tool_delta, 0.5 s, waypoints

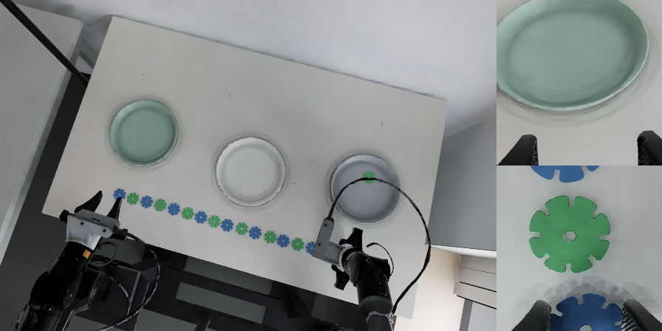R 225 963 -72, 1 100 3, 35 -3 94, 31. L -327 847 59, 22 51 83, 95 7 -30, 43. Camera 986, -1 99 16, 100 1 0

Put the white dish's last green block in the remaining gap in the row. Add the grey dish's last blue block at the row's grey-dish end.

R500496509504500500493 L500500500500500500501
